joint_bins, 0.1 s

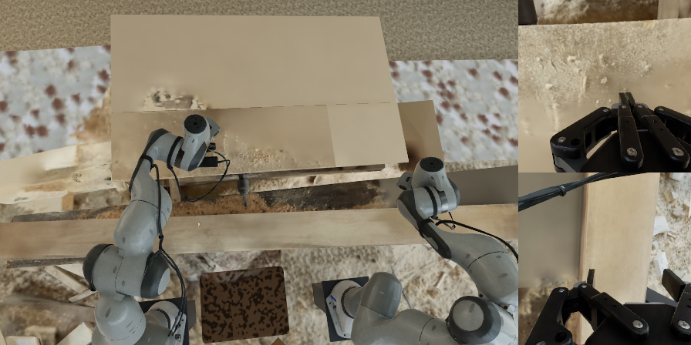R joints 60 -30 -89 -137 -53 107 -86, 315 -672 157, -36 -20 -91, -93 0 37, 85. L joints -16 29 -5 -94 12 122 -24, 647 166 185, 5 12 -99, 5 99 12, 3. Camera 222 -21 1489, 23 -3 -97, -11 -99 1

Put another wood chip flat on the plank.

128 128 128 128 128 128 128 247 128 127 128 128 128 127 128 0
